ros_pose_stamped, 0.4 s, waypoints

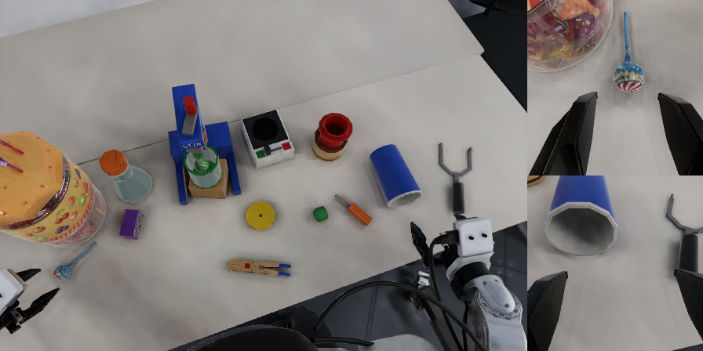R 147 -376 52, 86 -20 -46, -19 -98 6, 76. L 292 314 39, 43 -57 -70, -87 -46 -16, 42. Camera 90 -20 680, 37 -14 -92, -35 -94 0
right_pose: {position: {x: 0.1470, y: -0.3761, z: 0.0523}, orientation: {x: 0.852, y: -0.066, z: 0.513, w: 0.077}}
right_gripper: {position: 0.0764}
left_pose: {position: {x: 0.2919, y: 0.3145, z: 0.0386}, orientation: {x: 0.771, y: -0.503, z: 0.367, w: 0.133}}
left_gripper: {position: 0.0419}

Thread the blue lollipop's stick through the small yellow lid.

right_pose: {position: {x: 0.1970, y: -0.2486, z: 0.0569}, orientation: {x: 0.874, y: 0.163, z: 0.455, w: -0.049}}
right_gripper: {position: 0.0770}
left_pose: {position: {x: 0.2923, y: 0.3148, z: 0.0389}, orientation: {x: 0.771, y: -0.503, z: 0.367, w: 0.133}}
left_gripper: {position: 0.0422}
